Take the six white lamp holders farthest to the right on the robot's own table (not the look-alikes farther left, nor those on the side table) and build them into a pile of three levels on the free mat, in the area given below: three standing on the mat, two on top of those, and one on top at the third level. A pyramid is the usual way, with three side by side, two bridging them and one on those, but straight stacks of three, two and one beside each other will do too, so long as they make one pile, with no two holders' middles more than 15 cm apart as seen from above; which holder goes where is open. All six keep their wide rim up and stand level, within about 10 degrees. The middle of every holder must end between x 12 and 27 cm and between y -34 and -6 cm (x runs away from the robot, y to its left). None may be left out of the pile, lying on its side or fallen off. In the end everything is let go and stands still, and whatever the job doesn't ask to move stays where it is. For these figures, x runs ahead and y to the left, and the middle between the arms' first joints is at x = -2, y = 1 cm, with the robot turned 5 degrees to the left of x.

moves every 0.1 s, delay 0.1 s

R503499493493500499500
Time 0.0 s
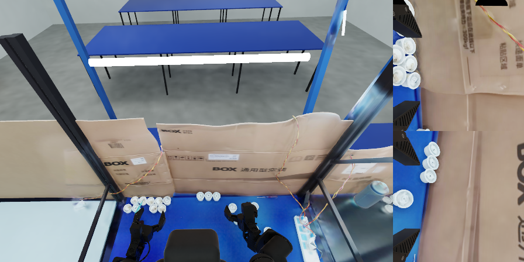C547 R545762359485557581599503516108e582746238 L432766358515526595599501484108e412740211

R505498486485500498500
R510488492485502497500
R510486492483501497500e572466556
R512491484478500495500e599437550
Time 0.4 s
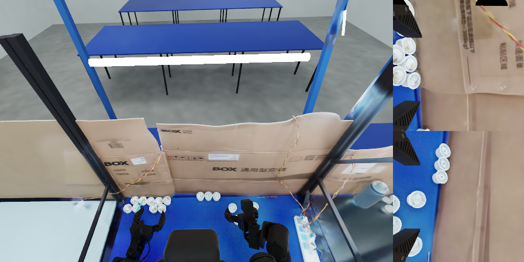C547 R545761354485571569599505515108e586745253 L432766358515526595599501484108e412740211

R518498477474500493500e593423548
R519502476474500492500e569423543
R515499482479500493500
R508498491489500496500
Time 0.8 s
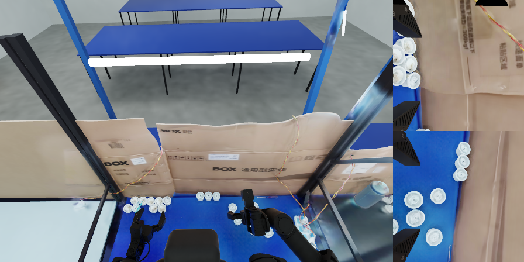C547 R550760345492591541599503514108e612722269 L432766358515526595599501484108e412740211

R506498494492500497500e518458515
R504499490489500498500e518452517
R510497492489501496500
R506498496494501498500
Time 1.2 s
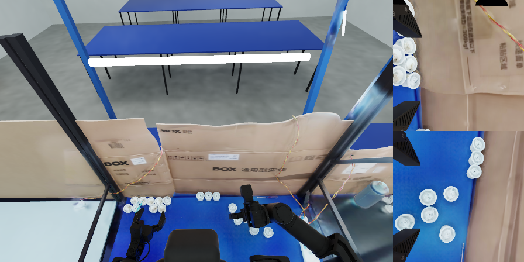C547 R552760341495596528599501513108e618707276 L432766358515526595599501484108e412740211

R503498497495500499500e504480508
R503498494493500499500e503481510
R506497496493501497500
R504498496493501498500
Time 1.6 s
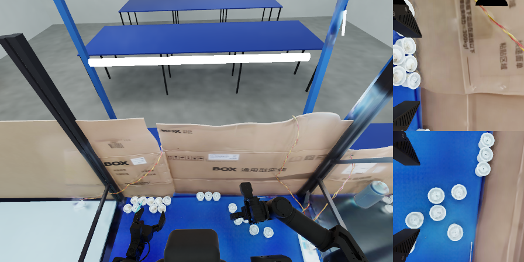C547 R554759339498598519599500512108e619701280 L432766358515526595599501484108e412740211

R500498496494500500500e500494508
R501499499e502490504
R503498501
hold
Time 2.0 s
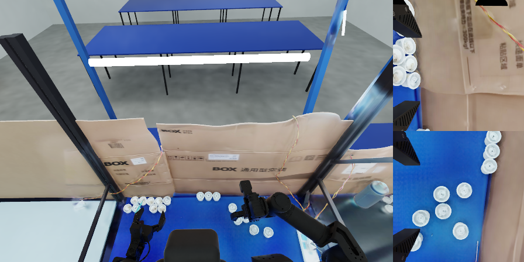C547 R554759338498599514599500513108e619700282 L432766358515526595599501484108e412740211

hold
R508507498502494501464
R515515496504488501464
R524519494505486500468
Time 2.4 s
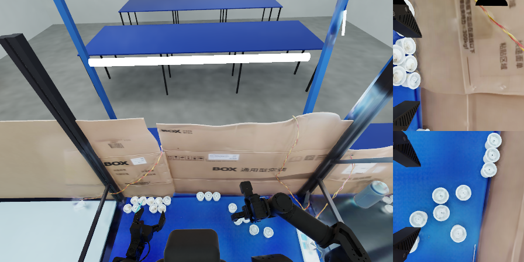C547 R556761338494598517598502521089e620693279 L432766358515526595599501484108e412740211

R517513493503490500482e506447484
R521515491503488499495
R520520492505484501500
R525522491506483500500
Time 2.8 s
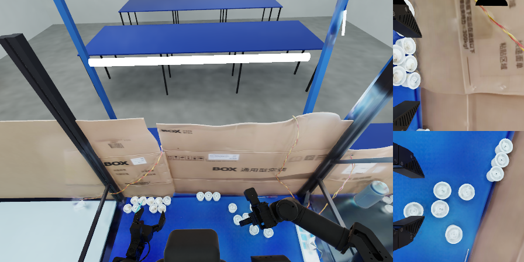C547 R562768337487597522592503540072e622674272 L432766358515526595599501484108e412740211

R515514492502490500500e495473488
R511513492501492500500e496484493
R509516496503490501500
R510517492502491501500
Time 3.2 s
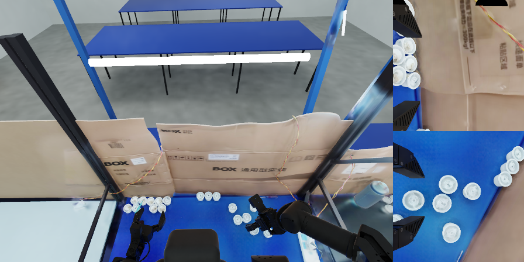C547 R568775335482595525584501555072e621664267 L432766358515526595599501484108e412740211

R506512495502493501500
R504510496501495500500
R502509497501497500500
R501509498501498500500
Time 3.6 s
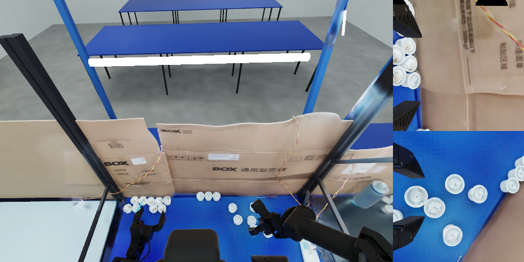C547 R569779335480594526579500561072e620662265 L432766358515526595599501484108e412740211

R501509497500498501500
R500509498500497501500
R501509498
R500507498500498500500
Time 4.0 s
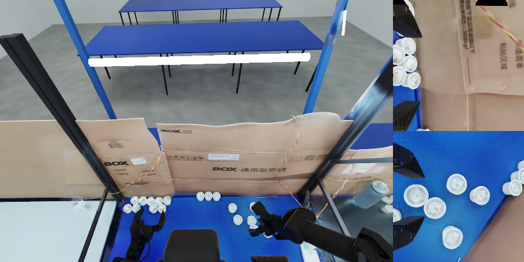C547 R570782334479594526577500564072e620663265 L432766358515526595599501484108e412740211

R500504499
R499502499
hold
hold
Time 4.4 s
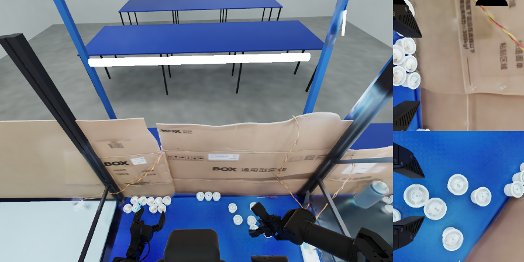C547 R570783334478594526576500565072e621664266 L432766358515526595599501484108e412740211

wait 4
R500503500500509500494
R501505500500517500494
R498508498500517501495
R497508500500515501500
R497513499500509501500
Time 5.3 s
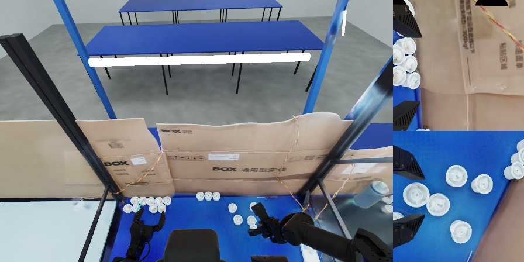C547 R571785334485594531590499544066e621667267 L432766358515526595599501484108e412740211

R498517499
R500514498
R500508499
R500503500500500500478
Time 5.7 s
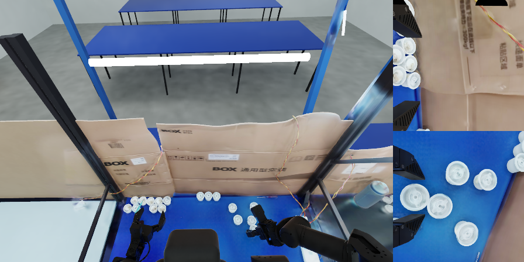C547 R570790334485594531591500542066e622671268 L432766358515526595599501484108e412740211

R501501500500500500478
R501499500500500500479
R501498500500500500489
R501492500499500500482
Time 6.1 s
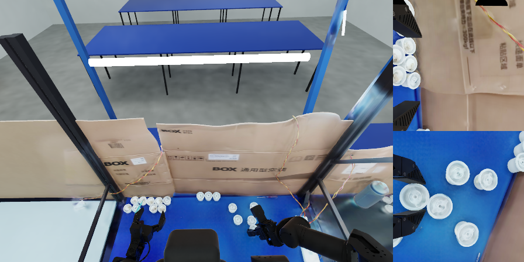C547 R570791334486594531591500543049e622671268 L432766358515526595599501484108e412740211

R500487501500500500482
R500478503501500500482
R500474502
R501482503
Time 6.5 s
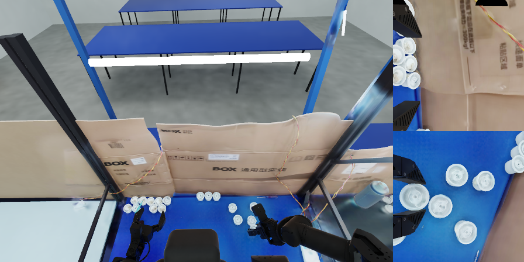C547 R570784333485594530591501542048e621667266 L432766358515526595599501484108e412740211

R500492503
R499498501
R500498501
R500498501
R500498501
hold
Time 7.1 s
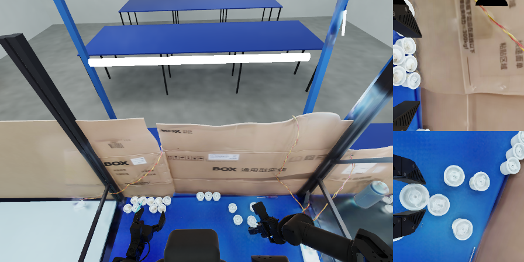C547 R570782334485594531591500542048e621665266 L432766358515526595599501484108e412740211

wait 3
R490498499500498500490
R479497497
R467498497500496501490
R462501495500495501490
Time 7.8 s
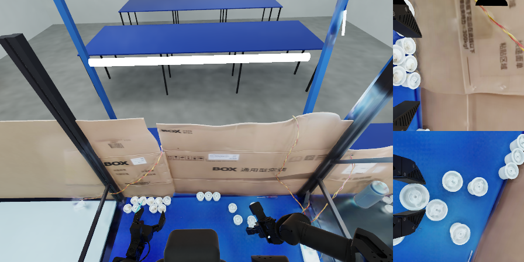C547 R564781333485594530589499545048e622669267 L432766358515526595599501484108e412740211

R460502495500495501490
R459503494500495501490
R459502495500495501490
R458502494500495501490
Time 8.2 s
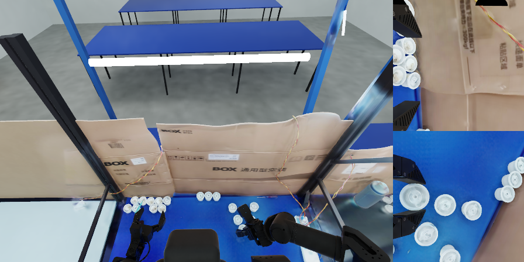C547 R549782330484594530586499550048e622683273 L432766358515526595599501484108e412740211

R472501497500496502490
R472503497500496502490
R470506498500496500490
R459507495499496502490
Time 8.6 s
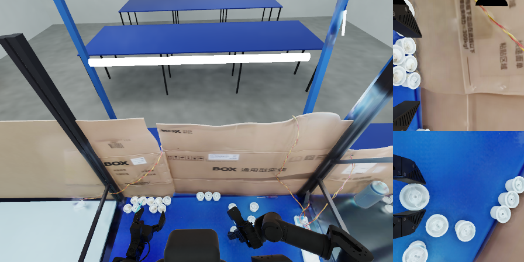C547 R537783328482594529583499555048e620698278 L432766358515526595599501484108e412740211

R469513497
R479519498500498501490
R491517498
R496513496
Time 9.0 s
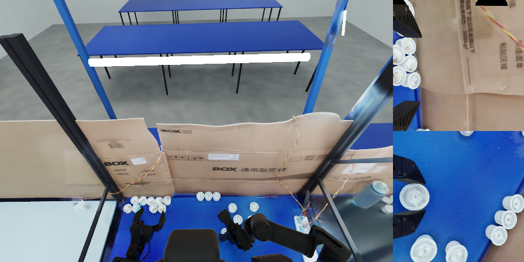C547 R528788328480594528582500558048e615711282 L432766358515526595599501484108e412740211

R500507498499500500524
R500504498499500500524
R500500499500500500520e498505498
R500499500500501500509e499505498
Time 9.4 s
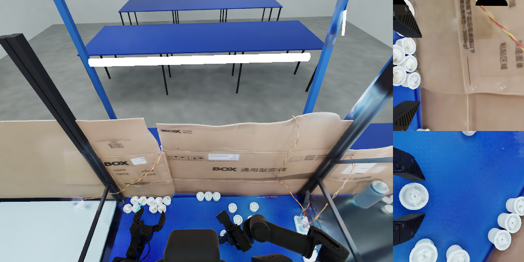C547 R529790327480594528581499558069e615712282 L432766358515526595599501484108e412740211

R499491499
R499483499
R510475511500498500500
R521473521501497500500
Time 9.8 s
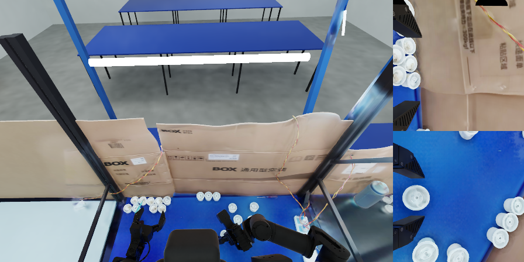C547 R529784327479594526581502559071e615710282 L432766358515526595599501484108e412740211

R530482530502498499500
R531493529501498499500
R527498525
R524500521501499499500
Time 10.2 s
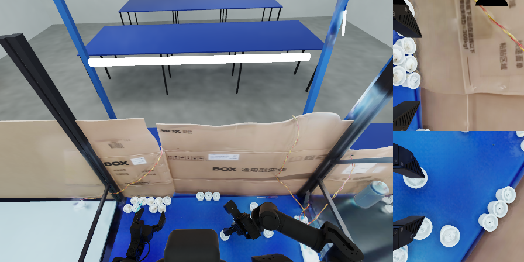C547 R539779337478594526578501562071e619701282 L432766358515526595599501484108e412740211

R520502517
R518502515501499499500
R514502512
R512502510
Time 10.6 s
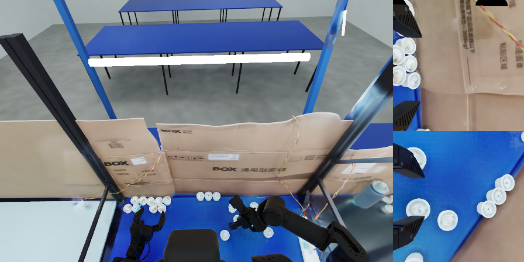C547 R545780343478594526577500564071e620698281 L432766358515526595599501484108e412740211

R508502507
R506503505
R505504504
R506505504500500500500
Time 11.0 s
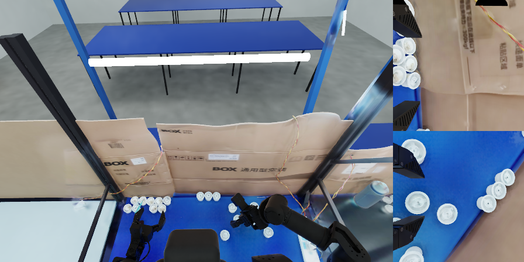C547 R547781345478594527577500564071e620697280 L432766358515526595599501484108e412740211

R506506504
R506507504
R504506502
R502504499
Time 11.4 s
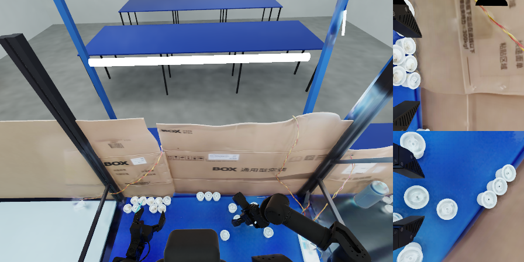C547 R549782347478594527577500564071e620697280 L432766358515526595599501484108e412740211

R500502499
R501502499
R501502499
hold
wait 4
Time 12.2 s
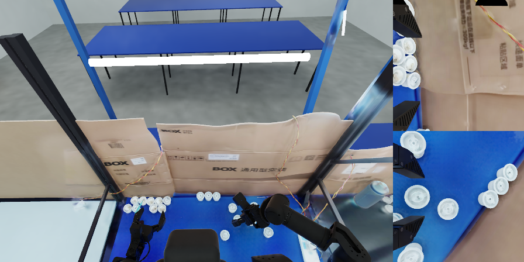C547 R550783347478594527577500564071e620697280 L432766358515526595599501484108e412740211

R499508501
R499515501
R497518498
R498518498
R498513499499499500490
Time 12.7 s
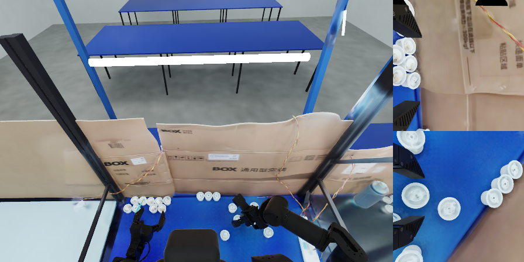C547 R550789347478594527577499564071e619700280 L432766358515526595599501484108e412740211

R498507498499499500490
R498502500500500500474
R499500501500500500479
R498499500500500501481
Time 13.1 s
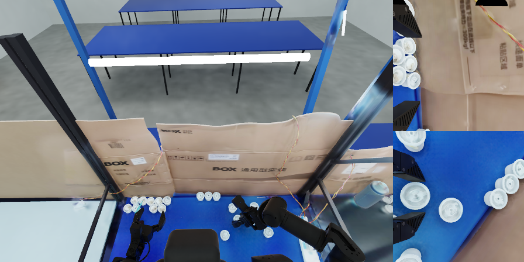C547 R550791347479594526577500564049e619701280 L432766358515526595599501484108e412740211

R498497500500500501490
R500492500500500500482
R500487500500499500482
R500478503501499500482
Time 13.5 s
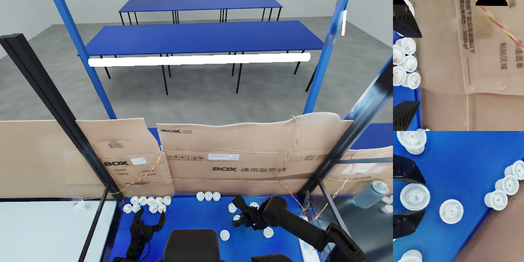C547 R550789346478594525576501564049e619700280 L432766358515526595599501484108e412740211

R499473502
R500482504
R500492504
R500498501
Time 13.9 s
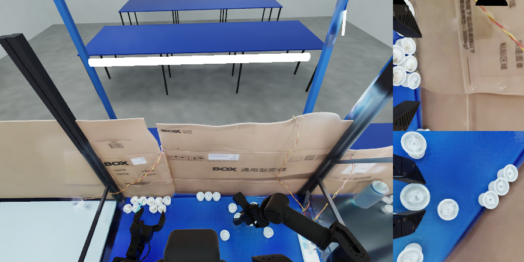C547 R550782347478594525576500565049e620697280 L432766358515526595599501484108e412740211

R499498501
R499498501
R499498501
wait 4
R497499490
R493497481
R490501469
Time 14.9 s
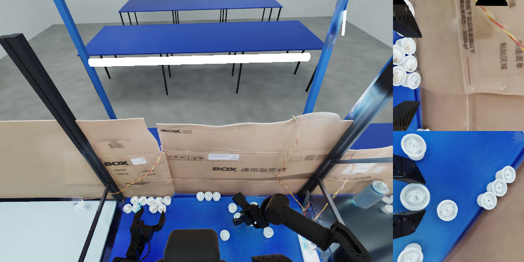C547 R548781344478594527576500565049e620695279 L432766358515526595599501484108e412740211

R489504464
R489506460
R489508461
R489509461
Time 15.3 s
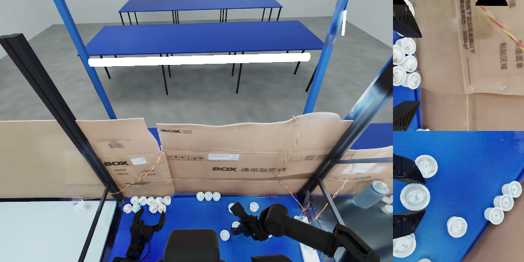C547 R544782331478594527576499565049e622689276 L432766358515526595599501484108e412740211

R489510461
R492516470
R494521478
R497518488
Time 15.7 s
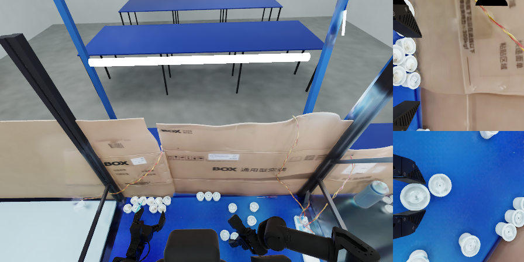C547 R541787320478594527576499565049e622688274 L432766358515526595599501484108e412740211

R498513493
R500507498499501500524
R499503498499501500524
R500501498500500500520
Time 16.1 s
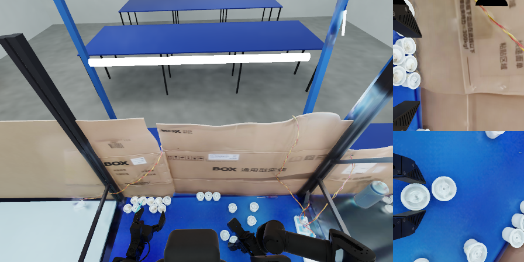C547 R540790319478594526576500565063e622690274 L432766358515526595599501484108e412740211

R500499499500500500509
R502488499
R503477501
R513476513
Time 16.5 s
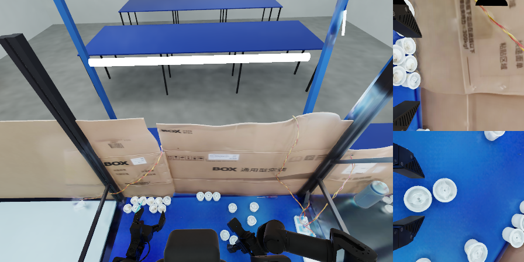C547 R541785318478594525577501564071e622686273 L432766358515526595599501484108e412740211

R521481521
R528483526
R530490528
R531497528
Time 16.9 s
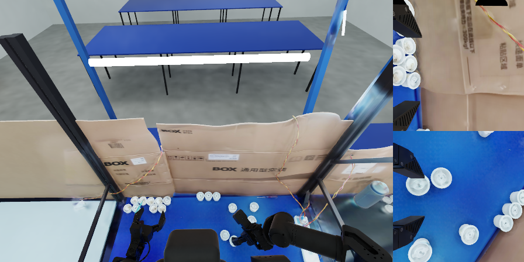C547 R549779327477594525576501565071e622675271 L432766358515526595599501484108e412740211

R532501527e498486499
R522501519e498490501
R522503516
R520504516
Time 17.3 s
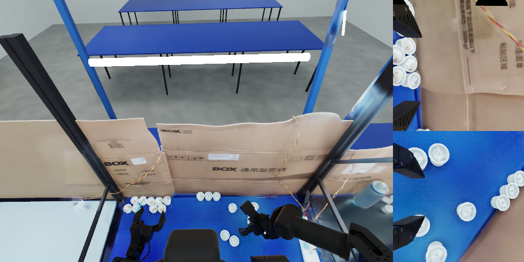C547 R557779335477594526576501565071e622671271 L432766358515526595599501484108e412740211

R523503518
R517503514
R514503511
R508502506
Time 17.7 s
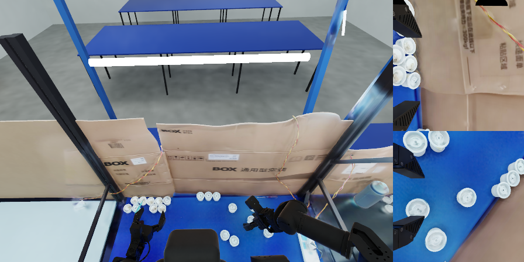C547 R565780342478594526576500565071e622671271 L432766358515526595599501484108e412740211

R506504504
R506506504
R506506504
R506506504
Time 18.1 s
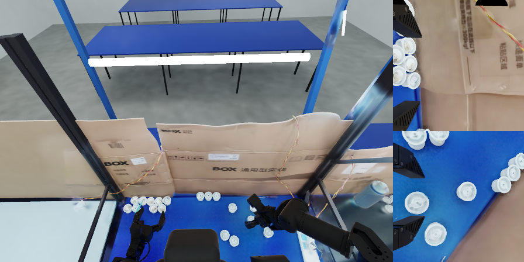C547 R567781344478594527576500565071e622672271 L432766358515526595599501484108e412740211

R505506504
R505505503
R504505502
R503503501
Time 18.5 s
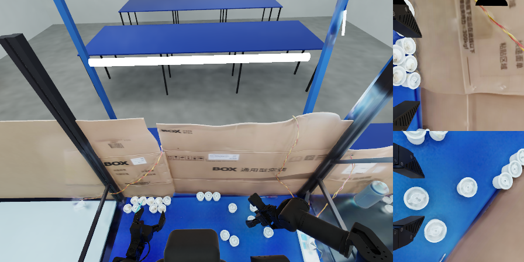C547 R569782346478594527576499565071e622673272 L432766358515526595599501484108e412740211

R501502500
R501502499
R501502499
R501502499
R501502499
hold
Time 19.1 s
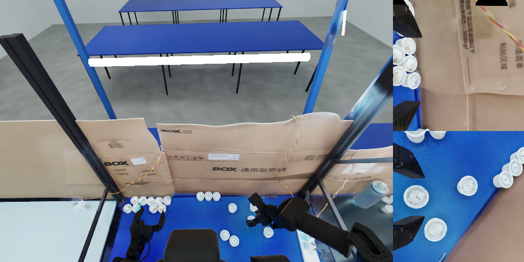C547 R569782346478594526576500565071e622674272 L432766358515526595599501484108e412740211

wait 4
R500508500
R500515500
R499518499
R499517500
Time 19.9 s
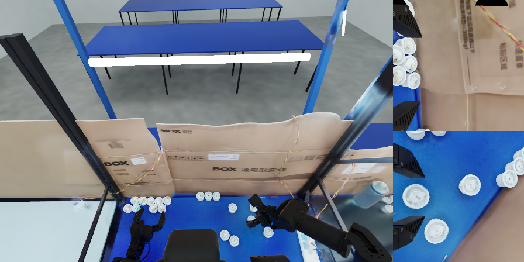C547 R569787346478594526576500565071e622677273 L432766358515526595599501484108e412740211

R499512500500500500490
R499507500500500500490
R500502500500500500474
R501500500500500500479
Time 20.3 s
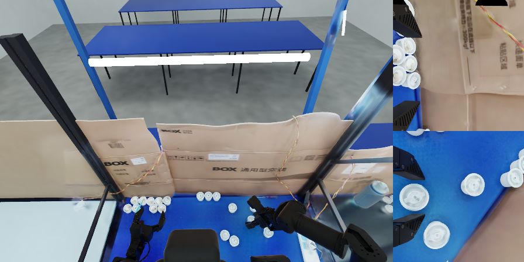C547 R569791346478594526576500565059e622680273 L432766358515526595599501484108e412740211

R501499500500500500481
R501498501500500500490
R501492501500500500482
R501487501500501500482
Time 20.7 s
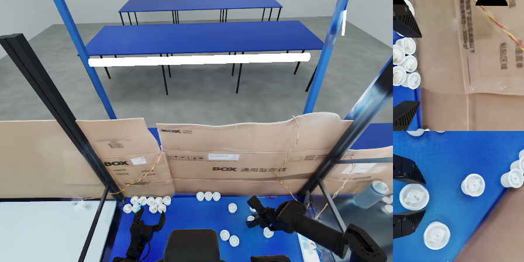C547 R569790345478594525576501565048e622679273 L432766358515526595599501484108e412740211

R501478502501500500482
R500473502
R500481503
R500492503
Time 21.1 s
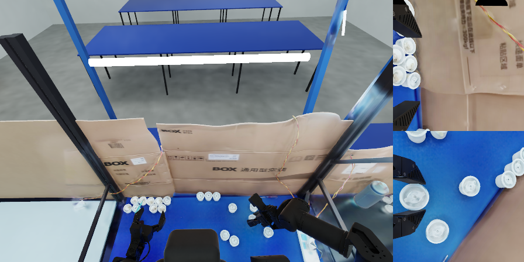C547 R569782346478594526576500564048e622674272 L432766358515526595599501484108e412740211

R499498501
R499498501
R499498501
R499498501
